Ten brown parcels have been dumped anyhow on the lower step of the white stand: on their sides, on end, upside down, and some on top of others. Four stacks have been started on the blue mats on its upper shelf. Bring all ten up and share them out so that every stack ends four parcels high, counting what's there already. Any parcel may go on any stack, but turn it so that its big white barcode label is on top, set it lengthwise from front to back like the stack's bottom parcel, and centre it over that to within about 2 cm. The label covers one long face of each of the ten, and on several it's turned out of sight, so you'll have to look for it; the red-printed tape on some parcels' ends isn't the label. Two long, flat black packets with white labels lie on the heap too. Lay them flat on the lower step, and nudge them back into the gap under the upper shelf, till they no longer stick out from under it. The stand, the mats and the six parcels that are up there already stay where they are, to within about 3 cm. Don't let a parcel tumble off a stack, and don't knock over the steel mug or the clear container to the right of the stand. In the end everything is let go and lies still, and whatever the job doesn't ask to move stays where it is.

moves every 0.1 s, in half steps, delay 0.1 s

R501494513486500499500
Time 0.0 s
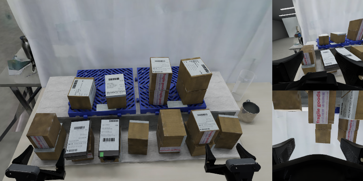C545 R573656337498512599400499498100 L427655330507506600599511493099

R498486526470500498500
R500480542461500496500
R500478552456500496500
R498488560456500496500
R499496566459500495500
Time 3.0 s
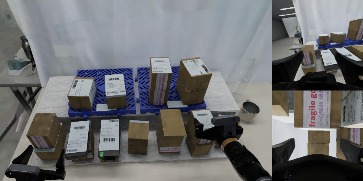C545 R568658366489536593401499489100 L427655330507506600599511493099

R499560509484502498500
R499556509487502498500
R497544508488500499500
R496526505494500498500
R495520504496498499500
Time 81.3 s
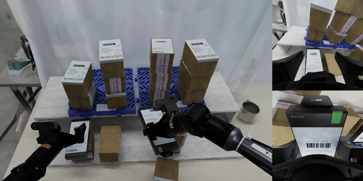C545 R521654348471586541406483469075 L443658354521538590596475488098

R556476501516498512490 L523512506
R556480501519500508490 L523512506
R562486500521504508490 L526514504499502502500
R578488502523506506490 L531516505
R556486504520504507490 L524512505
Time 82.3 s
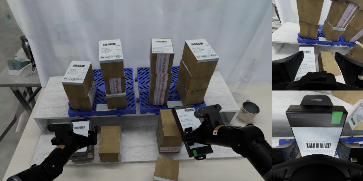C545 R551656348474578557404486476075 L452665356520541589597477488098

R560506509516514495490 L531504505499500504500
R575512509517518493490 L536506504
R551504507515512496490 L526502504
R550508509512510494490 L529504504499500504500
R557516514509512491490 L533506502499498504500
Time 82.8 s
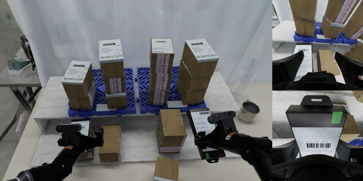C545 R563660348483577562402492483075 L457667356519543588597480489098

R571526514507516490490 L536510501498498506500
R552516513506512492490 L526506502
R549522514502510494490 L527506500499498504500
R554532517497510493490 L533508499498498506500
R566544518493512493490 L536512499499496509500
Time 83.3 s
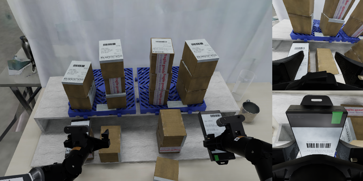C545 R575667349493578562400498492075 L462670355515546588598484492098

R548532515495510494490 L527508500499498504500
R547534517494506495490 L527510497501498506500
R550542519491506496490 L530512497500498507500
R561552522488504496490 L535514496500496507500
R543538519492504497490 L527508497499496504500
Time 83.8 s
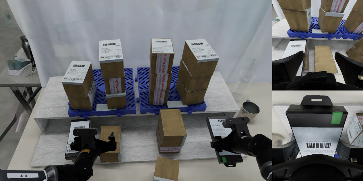C545 R586678351498585553400500496075 L466674354509548587599490495098

R542538520494502498490 L527510497499496504500
R544542527492502497490 L528512496500496507500
R552550530491500499490 L532516493500496507500
R543534529494500498490 L526512494501496506500
R532526531 L521510498
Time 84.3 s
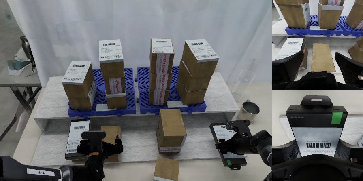C545 R594690353497590544400499495075 L470677353503549587600495499098

R523522534501500498490 L518510498500498503500
R518522533 L518510498
R518518530 L517508500502498501500
R516512526504502498490 L516506499
R512508524 L514504501
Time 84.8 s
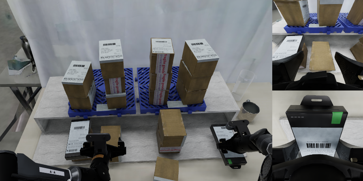C545 R597696357496591542400498494075 L471680353500549587600499501098

R512504521 L514502501
R510504520502502497490 L514502501
R509504521 L517502500501500498500
R509504521 L517502500
R507500517 L514500501
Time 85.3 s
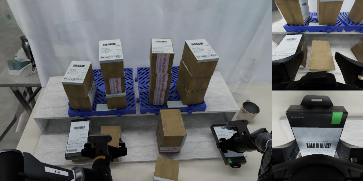C545 R599699359497591541400499495075 L472681352499549587600499502098

R502496514 L512498501
R501492513 L512498501
R502492511 L512496501
R502492511 L512496501
R502492511 L510496500
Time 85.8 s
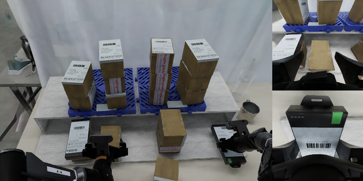C545 R599700360497591541400499496075 L473681353499549587600499502098

R500492510 L506498499
R500494507
R500496503
hold
hold
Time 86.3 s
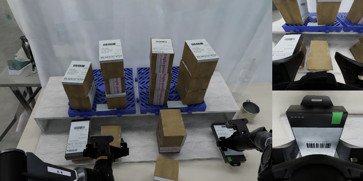C545 R599699361498591542400500495075 L473681352499549587600498502098

hold
R499506509 L502520504
R500514517 L503540510500498500500
R499522529 L502552511
R498528533 L497550510
R497526532 L494542508
R497524528 L491536506
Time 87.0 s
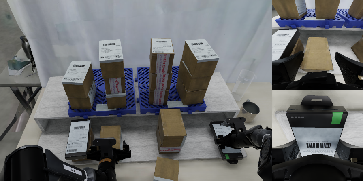C545 R599702366498590543400500496075 L475688354499547589600498502098

R498520520 L492542501
R498516516 L491546496492500501500
R498514513 L489550495489500502500
R498514513 L489556492484500501500
R498514513 L490560490483500500500
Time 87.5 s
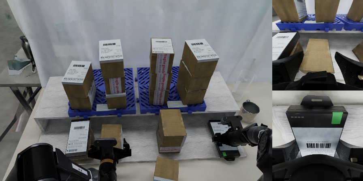C545 R599705370498590543400500497075 L475688357499540591600499502098

R499514512 L489564487481498499500
R500510507 L491558486481500499500
R498506503 L493524493492500501500
R497504500 L492512497
R498504499 L491510496
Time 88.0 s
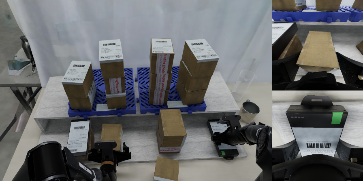C545 R599707372498590543400500496075 L475695356498547588600498503098

L491510496
L492508497
L492508497
L494506498
L497504498
hold
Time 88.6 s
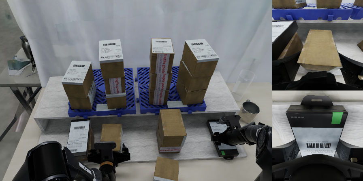C545 R599707372498590543400500496075 L474697355498549587600499503098

hold
hold
R498500499500500500525 L500500500500500500461
R498500499500500500525 L500500500500500500461
R500500500500500500517 L500500500500500500474
L502500501500500500475
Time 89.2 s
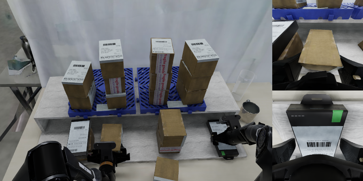C545 R599707372499590543400501496099 L474697355498549587600499503084

R497502498 L502500501500500500476
R497502498 L502500501501500498476
R498502496
R497502498
R498502496
R498500486
R499498477
R499496464 L502480494500500497490
R500494456 L501460488499500494490
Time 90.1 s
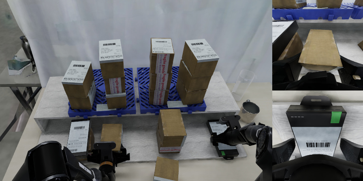C545 R599706370499590543400501495099 L474697355498549587600499503084

R501490447500502497500 L504446481494498481490
R502488442498502496500 L506436477493498468490
R500484438500504490500 L506438482493494458490
R501480437501504486500 L506444485494494454490
R501480437503506482500 L507452487491492451490
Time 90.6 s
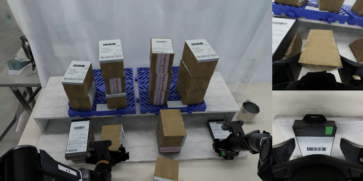C545 R598703360503590544400505496099 L475691350508557582598480504084

R502480442504504481500 L505454489491492451490
R503482448505504479500 L507456490491492451490
R504486454508504479500 L509456491491492451490
R505488459511504481500 L511456491491492451490
R505490462512504484500 L513456492490492453490
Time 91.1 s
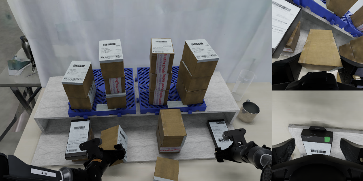C545 R599699350516587547402518500099 L476687346522562575586452515084

R507494466511504485500 L514458491488492452490
R509496470512504487500 L514458491487492453490
R510500473511504488500 L515458489484492454490
R513502475510506490500 L517458487483492455490
R516506477509508494500 L518460486482492457490
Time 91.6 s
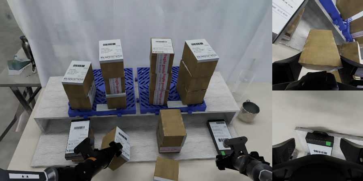C545 R600699344524582553404526503099 L478685342535565567567432530084

R517508480508508496500 L518462486482492457490
R516510482508506499500 L519464484479492458490
R515510483509506501500 L520464482478492459490
R511514488507504507500 L522464479475494462490
R507518490505502511500 L522466479473494466490
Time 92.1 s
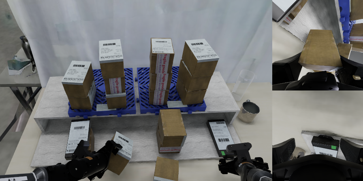C545 R604699341529578556404528510099 L481683336547568556546426550084

R501522496502500514500 L525466479470494466490
R497524498504498515500 L528464478469494468490
R493524503502498518500 L531462481466492468490
R491522509503494520500 L532460479466492473490
R487520515502490521500 L531462481465494477490
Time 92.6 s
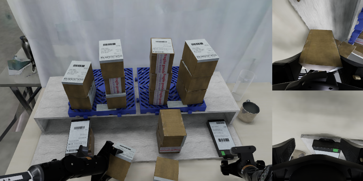C545 R604703341520579557402518510099 L484684330556573539531438572084

R489514522503488520500 L528464481467496481490
R492508519504490515500 L524466490479498485490
R491508516503490512500 L522470494481498489490
R489508515502490511500 L520472497480498490490
R491508516501490513500 L521470495477498491490
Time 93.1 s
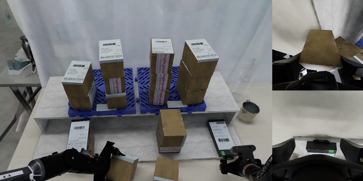C545 R602705345509579560400508503099 L486683325559577524526454585084

R493506510500492510500 L518472498486498492490
R493508503502492511500 L517470497482498494490
R491512496502490511500 L515470496478496496490
R494512495502490511500 L517468497478496496490
R494508498501492508500 L514472498486498495490
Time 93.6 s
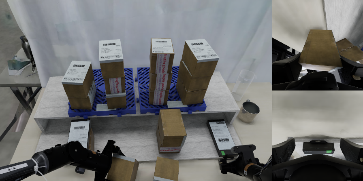C545 R601707346500579561400502497099 L487682323557581512523471593084

R496504499501496506500 L515472503497500493490
L514472508503500492490
L515472511506500492490
L515472511506500492490
L515472511506500492490
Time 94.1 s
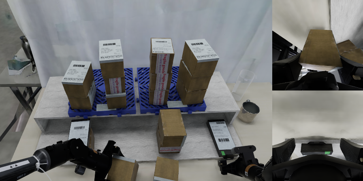C545 R600707345497579561400500495099 L487682322556582509523474594084

L514476508504500491490
L509482504502500494490
L506486502
L502490501
L500496500
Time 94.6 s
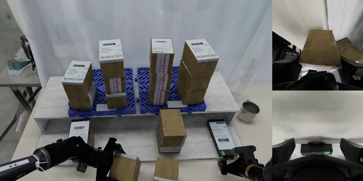C545 R600707345497579561400499496099 L489679323559580510522472593084

hold
hold
hold
R500500500500500500460 L500500497494500501490
R500500500500500500460 L499498494488498503490
R502498514504500498465 L499498492481498506490
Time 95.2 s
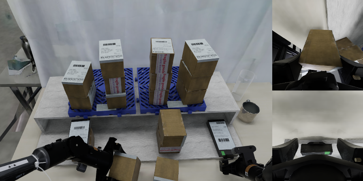C545 R600707345497579561400499496065 L489678323559580509522473594084

R503498530508500499485 L496500492479498509490
R502498546513500499495 L491506491477498511490
R501496557516500499500 L490508493476498512490
R498494570520500500500 L490508493478498514490
R497494582523500499500 L489508495477498515490
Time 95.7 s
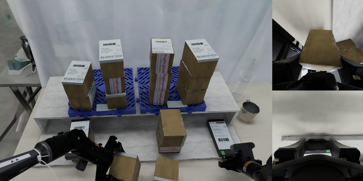C545 R600708353496575566400499496050 L488676322556583499521487597084

R496490594526500499500 L487512493478496516490
R496488598528500498500 L487518493480496518490
R499488573521500498500 L489518495485498514490
R499488573523500499500 L491526496490500510490
R497490579523500499500 L492532497493500507490
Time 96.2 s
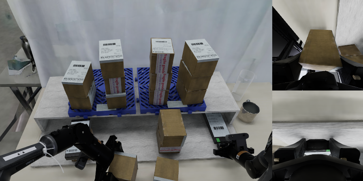C545 R599707369495565576400498495050 L487677322550586492520498598084

R496490566521500498500 L494530498494500505490
R497488572521500498500 L495536496494500505490
R497488579524500498500 L495540494495498504490
R497488569521500498500 L496536495
R497486569521500498500 L497536498
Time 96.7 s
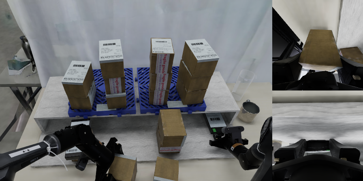C545 R599707383495554584400498495050 L487681321549587490521500598084

R496486566521500498500 L497534498
R495488565521500498500 L497536498
R496488546514500498500 L495530496
R496488539511500498500 L495528496
R499488536511500498500 L495526494
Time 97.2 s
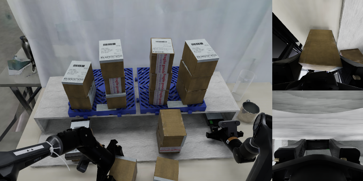C545 R598706393495546588400498495050 L487684321549586490520499598084

R497490535511500498500 L495526494
R497490532511500498500 L495526494495498504490
R497490528510502500500 L495524494495498504490
R497490525508500499500 L495522494
R497488525508500499500 L494522495
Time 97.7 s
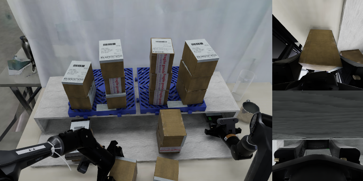C545 R598706398495542591400498495050 L487686321549586490520500598084

R497488525508500499500 L494522495
R496490522508500499500 L495522494
R497490515507502497500 L495522494
R497490510 L495520494
R497490508 L493518493
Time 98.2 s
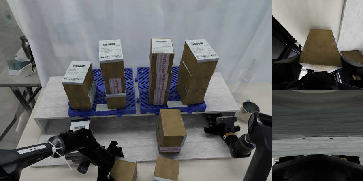C545 R598706401495540592400498495050 L487686322549586490520499598084

R498490506 L493518493
R498492506 L493516493
R498492506 L495514494
R499492504 L497508498
R500494503 L498504499
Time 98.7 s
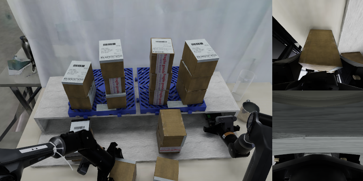C545 R598706402496539592400499496050 L486688321548587489519501598084

R500496503
R500496503
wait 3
R500494483500498500540 L500500500500500500516
R502490467500498500540 L500500500500500500516
R498484444500500500535 L500500500500500500512
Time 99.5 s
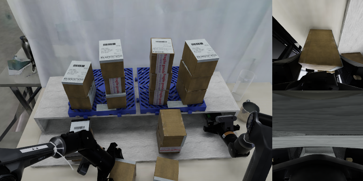C545 R598704401496537593400500496084 L487688321549587489519502598097

R499482426497500500516
R490466414497504498505 L486482502
R484452409499506494500 L476462505
R475434415501508491500 L461442506508512503500
R473426421505512489500 L449432505513520507500
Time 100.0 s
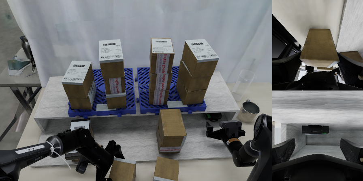C545 R596694387499535594400503498099 L484684323549586491519500598098

R474426434508514489500 L448444504519528508500
R471434442509512491500 L450460504520532510500
R477450454506510492500 L460478501517530510500
R476452455506508495500 L463484503519532511500
R472452453508508496500 L462486505521532512500
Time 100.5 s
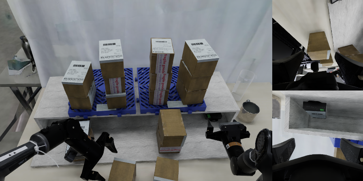C545 R591676378508524597401511506099 L476675324544589494535489593098

R474462457507508497500 L466488505520530510500
R472462457507508500500 L464492509521530512500
R467458457509506501500 L462492512522532514500
R472468460506506502500 L466494510519528514500
R468472462505504506500 L459494515521532515500
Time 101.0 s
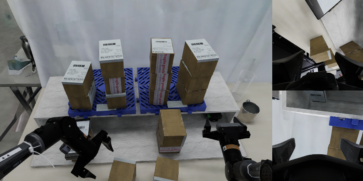C545 R584662371512511599401511511099 L470673326538593499553479582098

R463472463505504511500 L454494519524536518500
R455478463503502517500 L447496526526540522500
R456488466499500519500 L443496531527542524500
R452504470490498520500 L440498535526542526500
R449512475486498519500 L439498537524542528500
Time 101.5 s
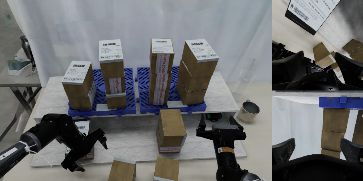C545 R574653366511505599401500511099 L461673332527596506574475562098

R440518481479496519500 L439500540523540529500
R436518486477494518500 L440502543521540530500
R426522486475492514500 L444504546519540531500
R416524486473488507500 L448506549518538530500
R434522489478490504500 L462504539514528522500
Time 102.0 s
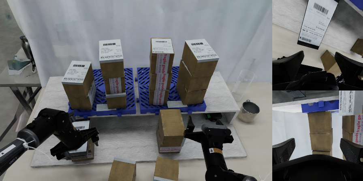C545 R560654363505517598401490507099 L451673339513598514591483537098

R435522490480490498500 L467502543515528521500
R433524491480488493500 L470502542515526521500
R430522491483488490500 L470502542515526521500
R455520494487492491500 L479502532511518515500
R464518496490494490500 L483506530509516511500
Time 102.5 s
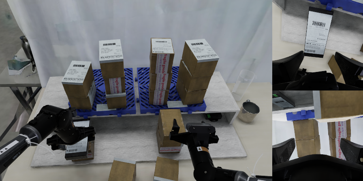C545 R547656361500528596400491502099 L445674345505598521597491520098

R465520497491494491500 L485508528507514510500
R464518499491492491500 L485510528507514510500
R468518497491494491500 L487510525507512510500
R472516497494494491500 L489508522507510510500
R475516497493494493500 L489508519506508509500
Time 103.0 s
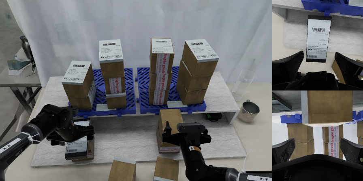C545 R541658361498531595400495500099 L444675349503597525599494513098

R478516499495496494500 L490510517504508508500
R478516499495496494500 L488510516504508508500
R478516499495494494500 L489512515504508508500
R484514498496496495500 L489510512503506507500
R488512499496496495500 L493510507501504506500
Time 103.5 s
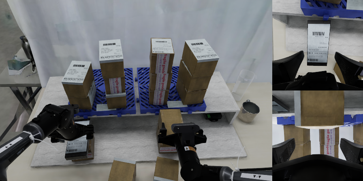C545 R538659361498533594400497499099 L443675352501596527599496509098

R493512500 L493510503499504504500
R494510501 L493508503
R494510501 L493508503
R494510501 L493508503
R496510499 L494508501
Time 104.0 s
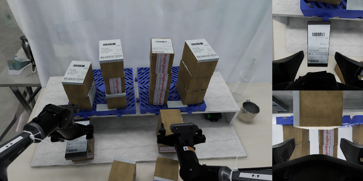C545 R537659361498534594400499498099 L443676352501596527600497508098

R496508499 L497506500
R496506499 L497502500
R496504499
hold
hold
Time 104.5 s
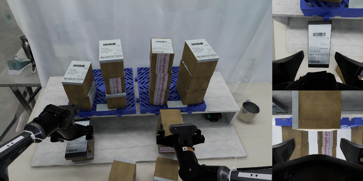C545 R537660361497535594400499497099 L442676352500596527600498508098

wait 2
R500520507 L500514503
R498542516 L500526507502498501500
R500556520 L499534509
R503554517 L499532509
R504546515 L499526509
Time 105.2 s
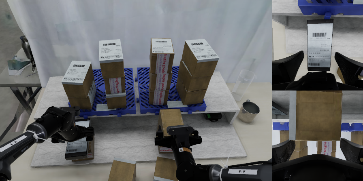C545 R536668363497535594400500496099 L442681353499596527600499507098

R506528509 L501516506
R507522507 L501514506
R507520507 L499514504
R508522506 L500514503
R508520506 L500512503
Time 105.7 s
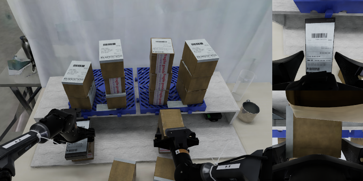C545 R535673365496536593400500496099 L442684354499596528600499507098

R510516507 L500512503
R510514507 L499512502
R510514507 L499512502
R511508505 L499508502
R510502503
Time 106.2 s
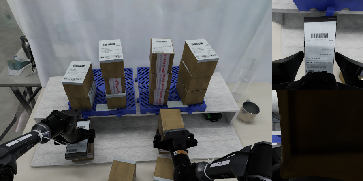C545 R535677366496536593400500495099 L442686355499596528600499507098

R510498503
R512496501
R512496501
R512496501
R509496501
